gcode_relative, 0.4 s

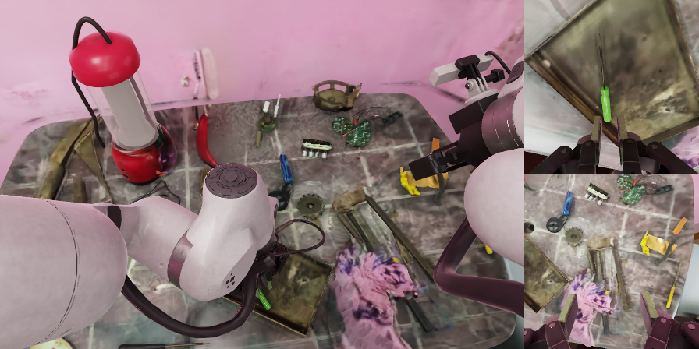R 411 -348 319, 35 10 -93, 28 -96 1, 74. L 318 -64 59, -16 -9 -98, 46 -89 1, 22. Camera 110 -43 850, 50 -5 -86, -11 -99 0

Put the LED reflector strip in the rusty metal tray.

T1 G91 G1 X39.3 Y18.4 Z-36.1 A-1.1 B3.1 C8.6 S73.5
T2 G91 G1 X7.5 Y38.3 Z40.3 A0.7 B-1.8 C-5.2 S21.4
